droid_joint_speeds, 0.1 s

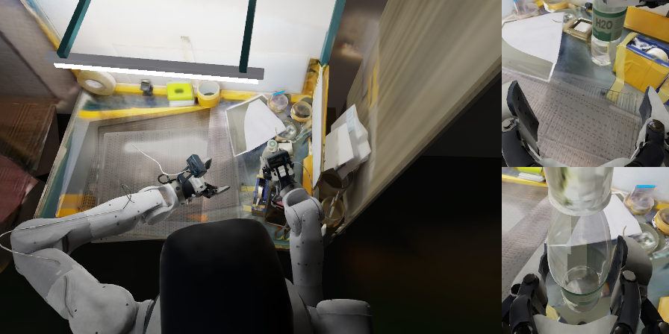R joints -93 -91 84 -114 -86 -19 37, 520 -91 136, 89 41 -20, 42 -91 0, 62. L joints 27 -36 13 -102 25 -1 19, 459 71 115, 55 -81 -21, -83 -56 1, 106. Camera 17 -46 1160, 41 2 -91, 3 -100 0

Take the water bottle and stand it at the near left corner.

[0.06, -0.01, 0.00, 0.00, 0.02, -0.02, 0.04, 0.61, 0.00, 0.00, 0.00, 0.00, 0.00, 0.00, 0.00, 0.15]
